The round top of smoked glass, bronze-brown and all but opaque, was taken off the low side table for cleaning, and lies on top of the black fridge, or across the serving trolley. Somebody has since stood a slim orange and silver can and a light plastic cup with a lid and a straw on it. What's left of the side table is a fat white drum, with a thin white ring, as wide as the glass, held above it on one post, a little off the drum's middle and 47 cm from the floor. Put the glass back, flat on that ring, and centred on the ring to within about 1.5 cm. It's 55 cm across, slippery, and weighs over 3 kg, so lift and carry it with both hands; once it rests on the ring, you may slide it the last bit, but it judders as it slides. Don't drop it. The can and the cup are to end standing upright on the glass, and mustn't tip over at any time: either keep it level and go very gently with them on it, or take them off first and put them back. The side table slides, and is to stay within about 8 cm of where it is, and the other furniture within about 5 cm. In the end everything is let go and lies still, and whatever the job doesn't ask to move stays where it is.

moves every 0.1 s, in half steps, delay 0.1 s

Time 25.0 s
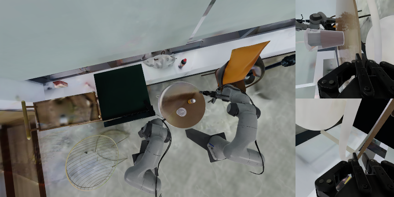C584 R655881308412540525453419465018e682746251 L550879226584523550480597489009e514747209

R482526497 L496552509502478507492e463534501
R480530499 L491554512502478509491
R480534499e506538485 L487558517502476509491
R481530501e508534486 L490554516500482506491
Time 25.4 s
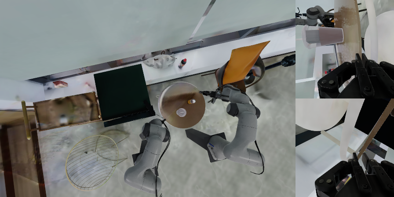C584 R655883308412540524453419465018e682747250 L549882226579524557478597489009e512749210

R483530502 L495552513498486506491e464536497
R487530501 L499552512498490506491e464536497
R487532503 L501554513498490506491
R487530503 L501550511499492504491
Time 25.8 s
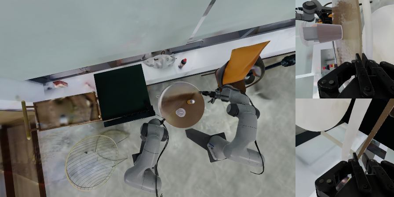C584 R654884308411540524454419464018e683749249 L548885227575526561477597488009e509750210

R485528502 L502548507499494504491
R485528500 L503548503
R485526500 L506544502e477532492
R485524500 L506542502e477530494
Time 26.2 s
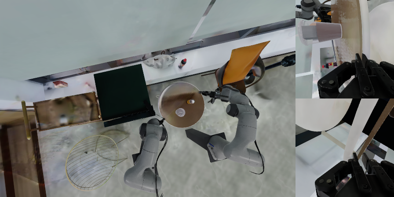C584 R654885308411540524454419463018e683751249 L548887227574526562476596488009e507751210

R485522500 L506538502
R485520500 L506536502
R485520500 L506534500
R485520500 L507534498
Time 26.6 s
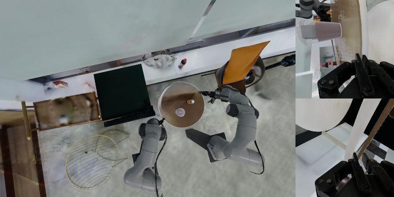C584 R654885308412540524454419463018e683751249 L548887228573526563476596488009e506752210

R485520500 L509532496
R485520500 L509532496
R485520500 L509532496
R485520500 L509532496
R485520500 L509532496
R485520500 L509532496
R485520502 L509532496
R485520502 L507530496498500501514
R485520502 L506528493496500501507
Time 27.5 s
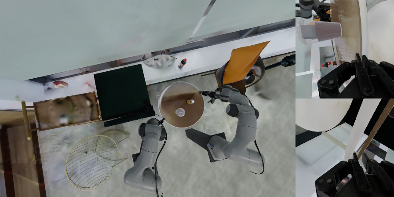C584 R654885308411540524454419463018e683751249 L548887228573526563476596488010e506752210

R485520500 L504524493496500501514
R487520503 L504522491496500501505
R486518505 L505520489498500499510
R488516507 L504520485
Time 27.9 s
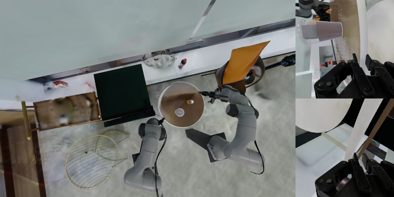C584 R654886307411540524454419464017e683752248 L547888228573527563475596487025e505752210

R492512508498504501514 L502520478496502499508
R496510509498504501506 L497520470496502499505
R499508510498504499512 L497518462496502499508e478522496
R509510515 L496520453496502499505e479524494
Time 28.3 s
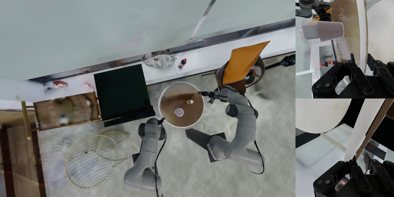C584 R652887307411539523455418464025e683753248 L547887228573527563475596488035e505752210

R511508515501504498509e515510491 L495520447496500499508
R514512516499504496505e515510489 L493522440496500501505
R516512517499506496509 L492522434494500500507
R520516518500508494505 L492524430494500500500
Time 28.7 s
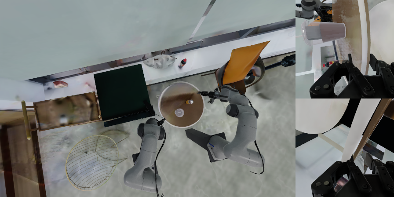C584 R651885307410537522457417463036e684753248 L548886226573525564476597489044e504752211

R525516517500508494510 L490524427494500500507
R529520516500508492506 L490524427493500502500
R536520512500508492513 L491524432493500502500
R547522508501508490508 L491524433493500502500
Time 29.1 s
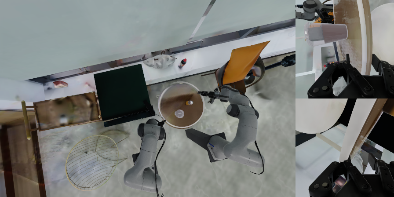C584 R650883307409534522460416463046e685752247 L549885222573525564477597489052e504752211

R562530493497508487513 L491526438493502502500
R570536479495508486507 L489528439491502504500
R570534469495506486505 L488532443491502504500
R570532462496506484500 L487532445491502504500
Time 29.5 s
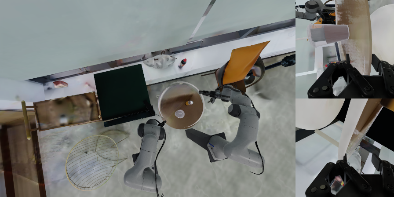C584 R654881308408533523461416462060e687752247 L550883220573523564478597490052e504752211

R559534466496504484500 L487534447491502504500
R552530468496504482500e521484497 L485534448491502504500
R547526469496504482500e519480499 L485536448490502506500
R546524473498504483500 L485536448490502506500
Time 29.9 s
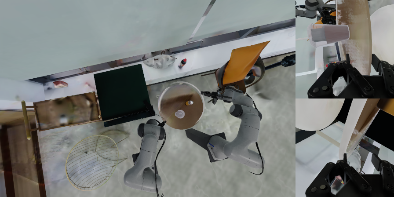C584 R658880305408532523461415463059e690750246 L550883220573523564478597490052e504752210

R548526475499506481500 L485536453490502506500
R541532478499506481500 L485534461493502504500
R539532479499506481500 L490530477495500505500
R537530479497504481500 L490524489
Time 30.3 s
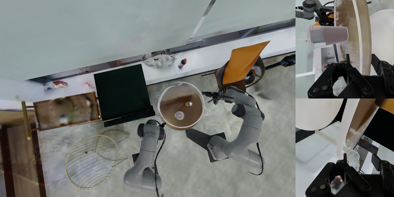C584 R660878304408532523461415463059e692748246 L549885214573526563477597487052e503753210

R539530479497504481500 L494520498
R539532479497504481500 L497518503
R538536481499506481500 L499518504
R538540481499506481500 L499518502
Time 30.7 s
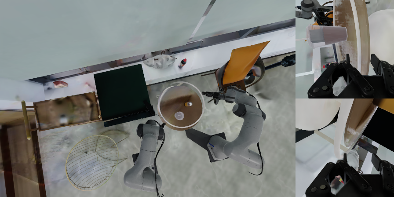C584 R660876304408532523462415463059e692746247 L548885213573526563477596487052e502754210

R538544481499506481500 L499518502
R536546482499506481500 L499516502
R536546482499506481500 L499510502
R535544486496506482500 L499506502
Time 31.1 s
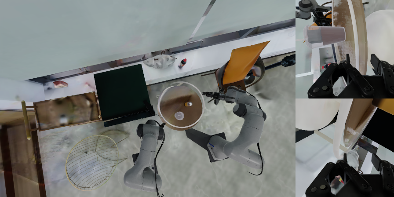C584 R661876303408532523461416463059e692745247 L548887214573527563476596487052e502755210

R529536493498504485500
R520526501499504489500
R511516507500504492500
R502508507
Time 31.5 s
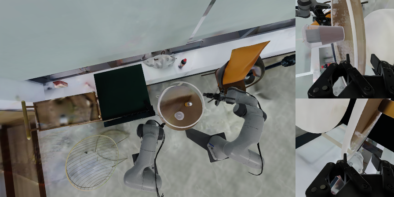C584 R665881301411539524455418464059e693745247 L548888214572527563475596487052e502755210

R498504506 L504500499
R495502503 L504500499
R496500501
hold
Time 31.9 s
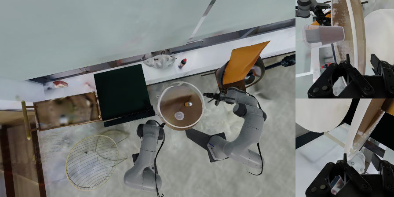C584 R665881302412539525454419465059e693745247 L548888214573527563475596487052e503755210

hold
hold
hold
hold
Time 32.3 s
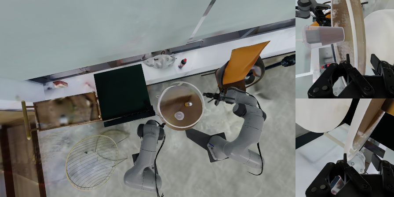C584 R665881302412540525453419465059e692745247 L548888214573527563475596486052e503755210

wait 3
R498494501499496498505
R498490501499494496505
R490484499496486484500 L498500499499500498500
R482478497494478476500 L498502499
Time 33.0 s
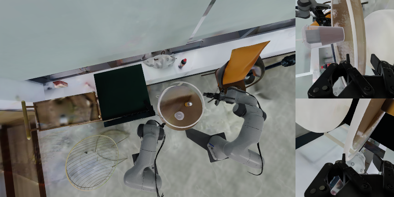C584 R665881302412541524453420464065e690743248 L548888214573527563476596486052e503755210

R462478496492470467500 L498504499497500497490
R444478494490462460500 L499506498497500497490
R430488492487458455500 L499508498495500495485
R427496487486460457500 L499508496495498495493
